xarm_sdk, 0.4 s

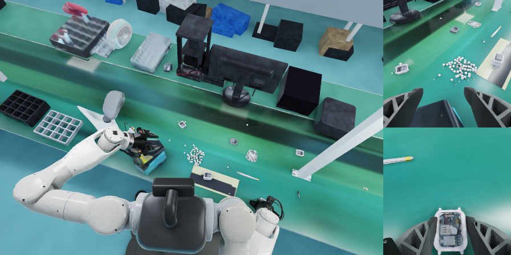R 130 -434 12, 52 -27 -81, -47 -88 -1, 34. L 379 116 202, 27 -71 -65, -94 -35 0, 51. Camera -109 -44 1219, 49 -1 -87, 1 -100 2
right.set_servo_cartesian([129.6, -433.8, 11.6, -179.6, -36.0, -28.1])
right.set_gripper_position(355)
left.set_servo_cartesian([379.1, 116.0, 201.8, -179.6, -49.8, -70.0])
left.set_gripper_position(529)

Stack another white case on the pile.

right.set_servo_cartesian([129.8, -434.1, 11.5, -179.5, -36.2, -27.8])
right.set_gripper_position(0)
left.set_servo_cartesian([379.1, 116.0, 201.8, -179.6, -49.8, -70.1])
left.set_gripper_position(540)
